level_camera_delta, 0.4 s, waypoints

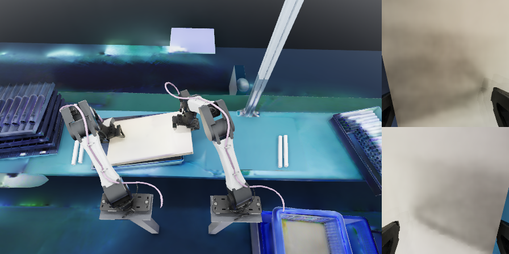R -26 1018 589, -24 97 -3, 97 24 8, 90. L -398 1075 556, 38 92 5, 91 -38 16, 90. Camera 1141, 1 86 51, 100 -2 0

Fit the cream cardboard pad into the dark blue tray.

R476497518510497512500 L530502501507500487499
